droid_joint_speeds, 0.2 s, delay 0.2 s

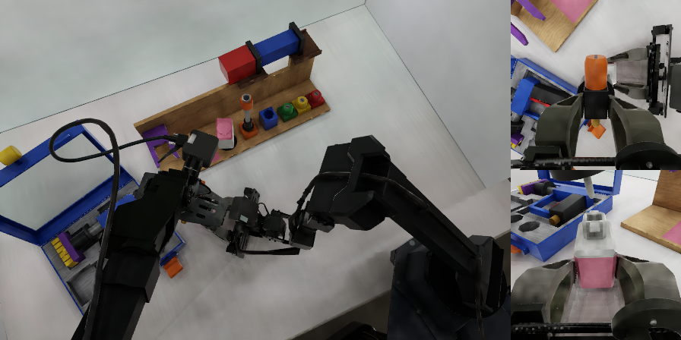R joints 37 49 39 -6 -72 1, 356 28 28, 68 67 -30, 69 -72 -4, 38. L joints -38 15 16 6 49 9, 357 46 155, 20 -3 -98, -76 -64 -13, 26. Camera 153 15 763, 31 -17 -94, -51 -86 -1

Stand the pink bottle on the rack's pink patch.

[0.00, -0.01, 0.00, 0.00, 0.01, 0.00, 1.00, 0.13, 0.34, -0.54, -0.32, 0.68, 0.06, 1.00]
